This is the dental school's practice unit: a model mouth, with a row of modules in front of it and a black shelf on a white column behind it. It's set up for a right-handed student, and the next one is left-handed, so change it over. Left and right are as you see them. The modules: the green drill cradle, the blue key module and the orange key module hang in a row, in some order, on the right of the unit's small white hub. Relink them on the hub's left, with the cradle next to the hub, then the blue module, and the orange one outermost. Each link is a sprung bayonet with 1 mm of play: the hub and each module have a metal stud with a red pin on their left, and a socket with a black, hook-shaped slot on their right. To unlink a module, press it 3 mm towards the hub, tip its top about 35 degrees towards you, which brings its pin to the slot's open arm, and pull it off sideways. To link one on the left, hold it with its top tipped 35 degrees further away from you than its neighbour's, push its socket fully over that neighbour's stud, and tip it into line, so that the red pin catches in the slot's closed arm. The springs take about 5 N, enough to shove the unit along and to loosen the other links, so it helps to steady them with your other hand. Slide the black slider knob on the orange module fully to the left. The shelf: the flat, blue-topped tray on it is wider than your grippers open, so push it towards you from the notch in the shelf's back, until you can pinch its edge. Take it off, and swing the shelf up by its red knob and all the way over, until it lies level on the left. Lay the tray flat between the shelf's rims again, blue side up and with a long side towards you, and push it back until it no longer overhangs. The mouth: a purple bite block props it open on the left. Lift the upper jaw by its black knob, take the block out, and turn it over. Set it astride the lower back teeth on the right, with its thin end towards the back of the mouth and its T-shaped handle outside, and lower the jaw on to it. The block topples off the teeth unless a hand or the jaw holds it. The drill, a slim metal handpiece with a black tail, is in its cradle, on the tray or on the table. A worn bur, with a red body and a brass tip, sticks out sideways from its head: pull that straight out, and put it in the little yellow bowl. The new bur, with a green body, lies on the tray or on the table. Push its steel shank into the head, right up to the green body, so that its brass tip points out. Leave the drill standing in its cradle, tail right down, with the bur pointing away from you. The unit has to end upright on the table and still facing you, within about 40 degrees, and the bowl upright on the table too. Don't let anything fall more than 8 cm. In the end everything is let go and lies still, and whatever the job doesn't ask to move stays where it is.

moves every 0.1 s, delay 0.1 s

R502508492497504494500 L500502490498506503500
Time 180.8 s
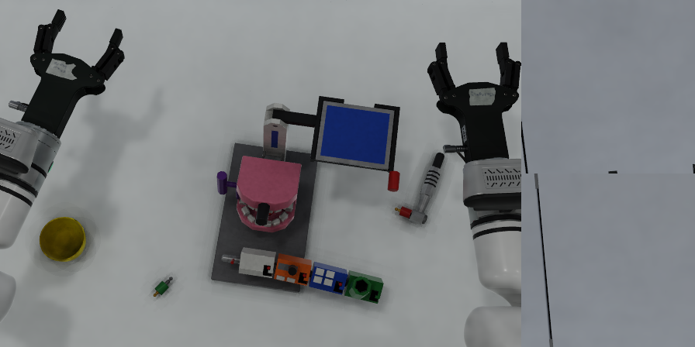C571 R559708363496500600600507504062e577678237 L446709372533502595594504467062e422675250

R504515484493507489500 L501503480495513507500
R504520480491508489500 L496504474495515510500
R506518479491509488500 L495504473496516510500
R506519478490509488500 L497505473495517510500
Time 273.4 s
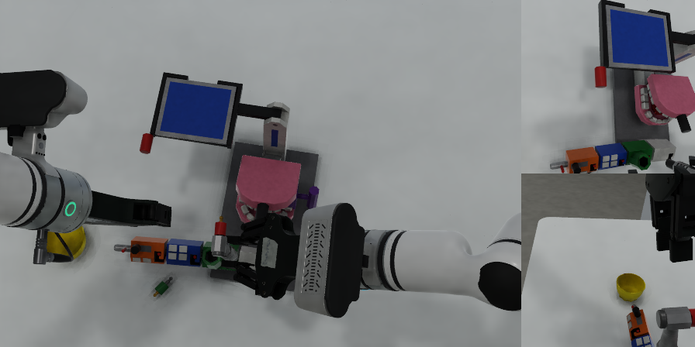C571 R486717303424562519515488598016e588667250 L467703309537592515593464488029e391622268

R493499507498505506490
R497503506500503504490
R500506506
R501508505500502501490
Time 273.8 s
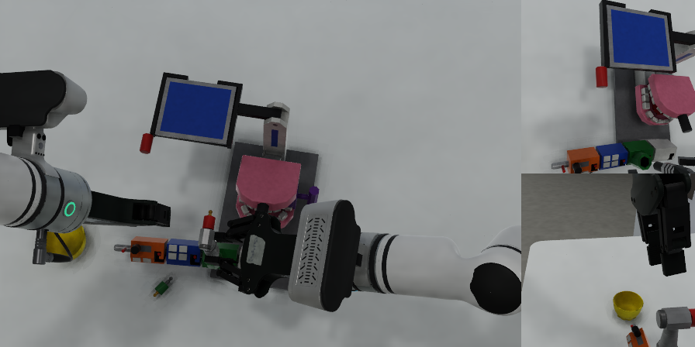C571 R483717304420556521521493598016e586670248 L467703309537592515593465488029e391622268

R500507504
R500508504500501501490
R501506504
R503504503
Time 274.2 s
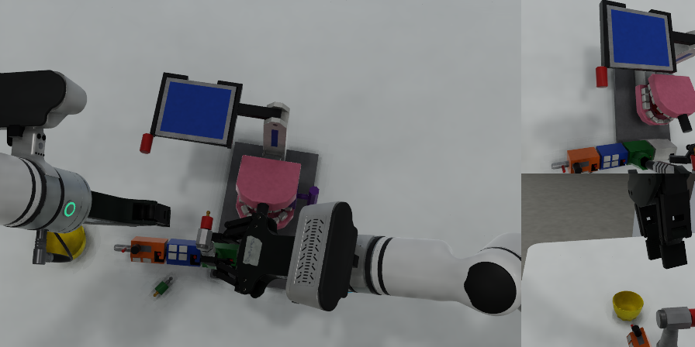C571 R481719304419555521522495597016e584672247 L467703309537592515593465488029e391622268

R503501503
R503500503
R503500503
R503500503
R502500503
R501500502
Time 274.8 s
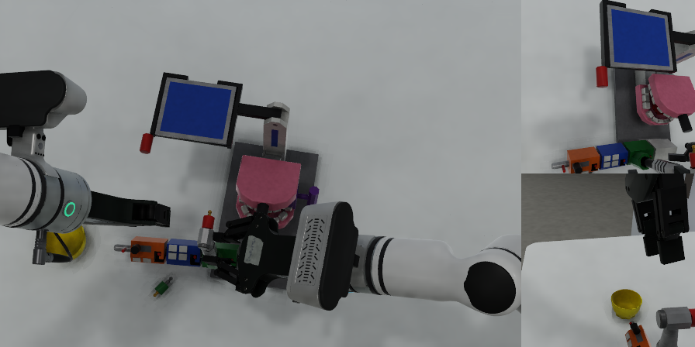C571 R482720305419555522522494597016e584672247 L467703309537592515593465488029e391622268

hold
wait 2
R500503500
R500506500500498500490
R500508500 L509504500500501500500
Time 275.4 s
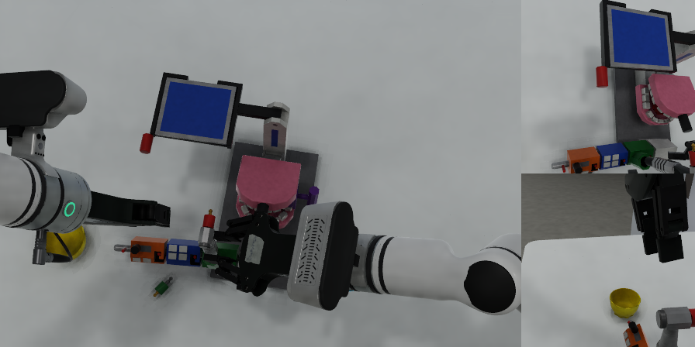C571 R482720305419555522521493597016e584672247 L467703309537592515593465488029e391622268

R500508501 L517508500499502500500
R500507500 L523508500499503499500
R500507500 L521507501
R500506501 L517506500500502499500
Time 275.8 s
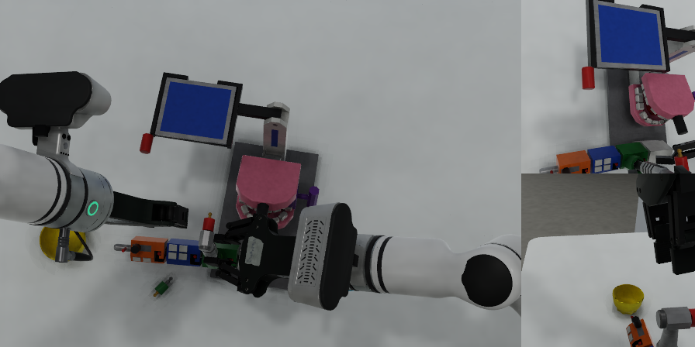C571 R482723305419555520520494598016e583672247 L472706309537592514593465487029e394625272

R500505501 L514504499
R501505500 L512503500
R500504500 L511503500
R500504500 L510503500500501500500
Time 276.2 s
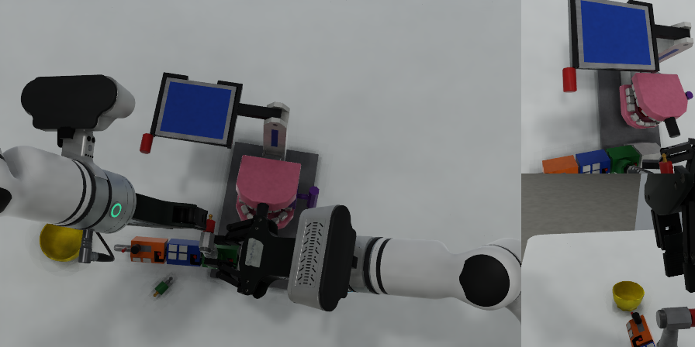C571 R482725305419555520520494598016e582673247 L477708309538592514592464486029e397627274

R500504501 L509502500
R501505500 L509502501500502499500
R500504500 L507502500
R500502500 L505501500
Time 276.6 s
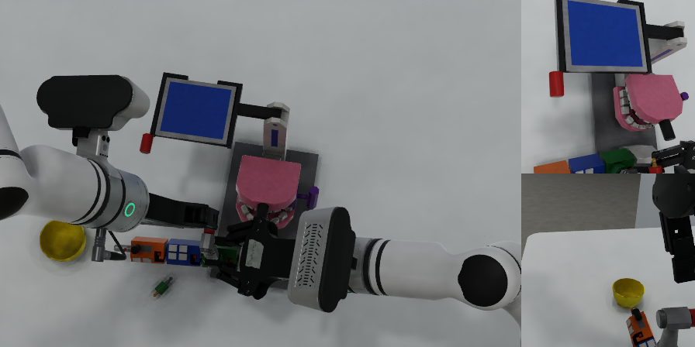C571 R482727305419555521520494598016e582673246 L479709310538592513592464484029e399628276

L503500500
L502500500
L502500500
L502500500
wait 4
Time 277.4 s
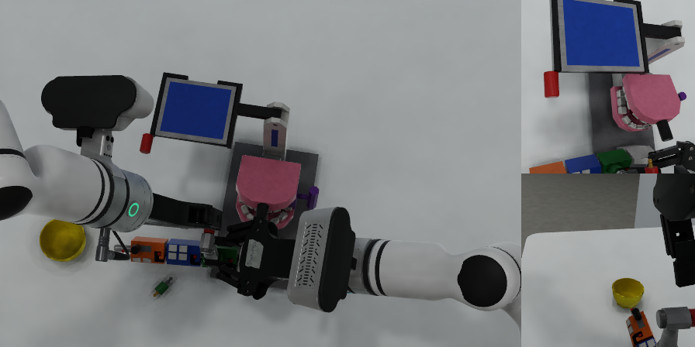C571 R482727305419555521521494598016e581673246 L480709310538591513592464484029e400629277

L504506501
L507512502499501501500
L507515501
L507514502
L504509500500500500472
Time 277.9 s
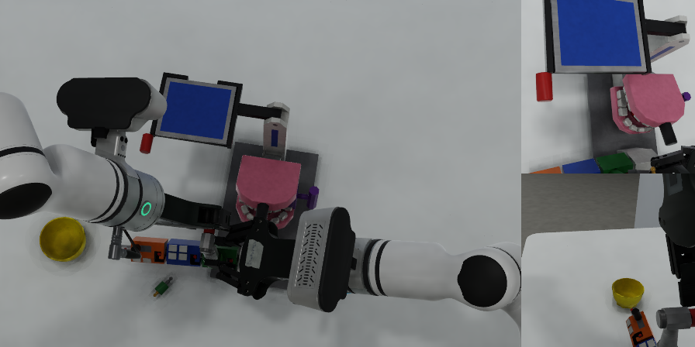C571 R482727305419555521521494598016e581673246 L483714310538592512592464483029e402631278

L502503500500500499472
L500500500500500499484
L499500500500499500490
L499500500500499500490
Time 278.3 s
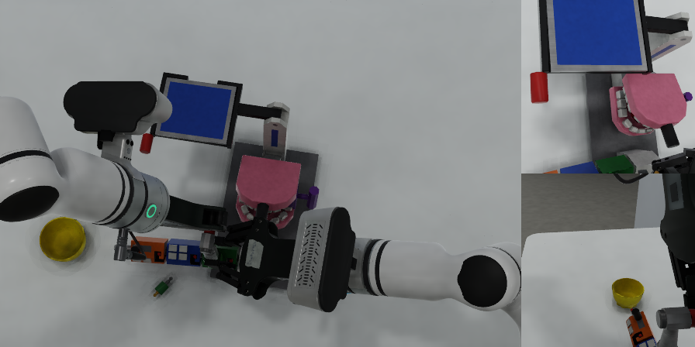C571 R482727305419555521521494598016e581673246 L483715311538592512592464483012e403633278

L500500500500500500490
hold
hold
L500500503
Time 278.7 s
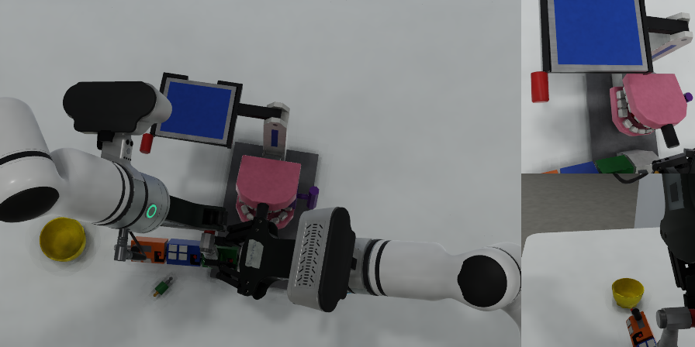C571 R482727305419555521521494598016e581673246 L483715311538592512592464483012e403633278

L501500506
L502499510
L502499514
L492503511502506503490
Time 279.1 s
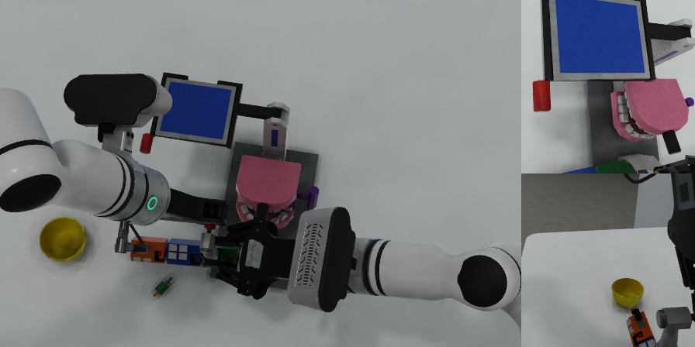C571 R482727305419555521521494598016e581673246 L483715313538592512592464484012e404633279

L482508508502511505490
L473512505502514507490
L467514503503515507490
L465514501502515508490
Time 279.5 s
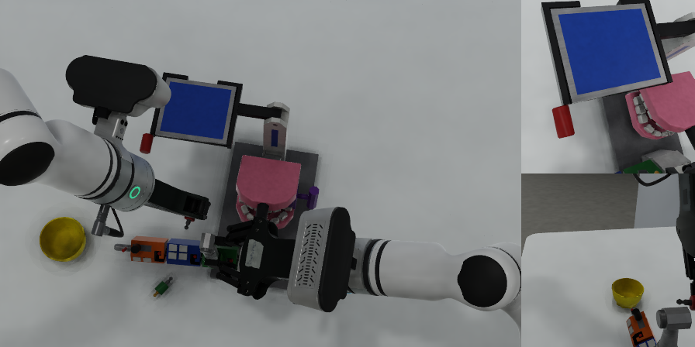C571 R482727305419555521521494598016e581673246 L476718315534594509589471465012e404632279

L464515501502515508490
L465515503503515508490
L463515502503513509490
L474510501502508506490
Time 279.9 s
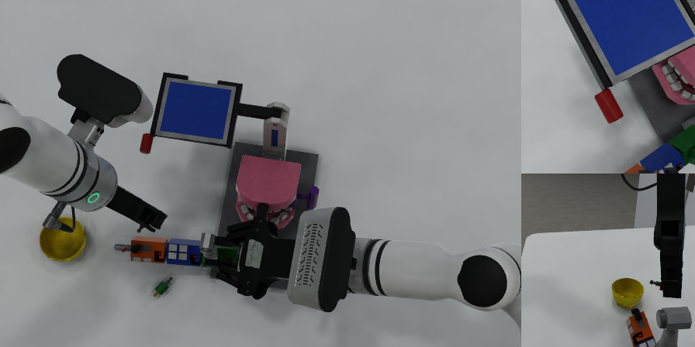C571 R482727305419555521521494598016e581673246 L463724315525597505581482444012e402632278

L475511501502508506490
L470514502504511508490
L474512502503508507490
L476514501502510507490
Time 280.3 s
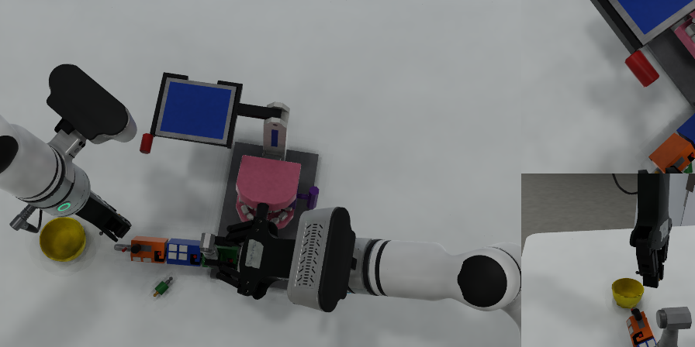C571 R482727305419555521521494598016e581673246 L452729315516598506574492433012e401632276

L473517501502513508490
L479514499501508506490
L484512499501507505490
L485513500501509505490
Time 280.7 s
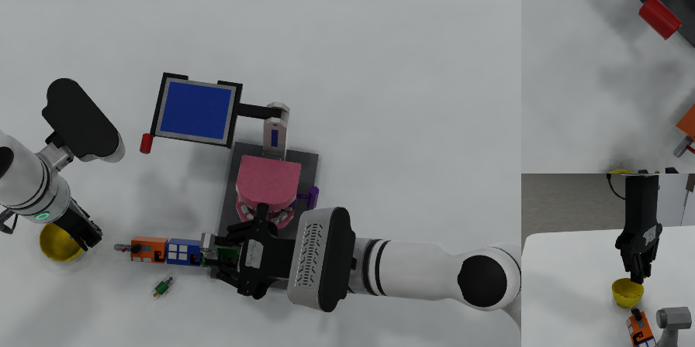C571 R482727305419555521521494598016e581673246 L443734315508599507563500423012e400632276

L484513499500509505490
L488510500500507504490
L490508500500505503490
L492507500500504502490
